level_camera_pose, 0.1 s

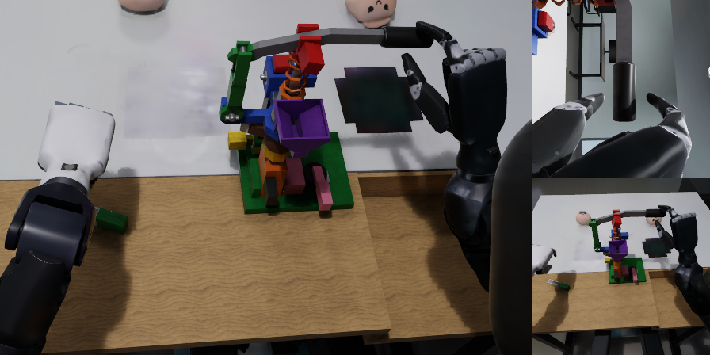R 242 506 526, -61 -2 79, 2 -100 -1, 44, tips -3 91 170, -5 152 186, -16 93 120, -33 96 122, -55 97 120. L -134 688 473, -9 93 36, 18 -34 92, 36, tips 0 108 159, -1 167 168, 8 104 106, 27 105 107, 46 109 110. Camera 849, 11 83 54, 99 -13 0
R560626382439498579502400499044t500500500i500500500m500500500r500500500l500500500 L467672368491593536518466592036t500500500i500500500m500500500r500500500l500500500

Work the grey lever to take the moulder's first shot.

R559626383439497579502400498050 L467672368491593536518466592042t500501500
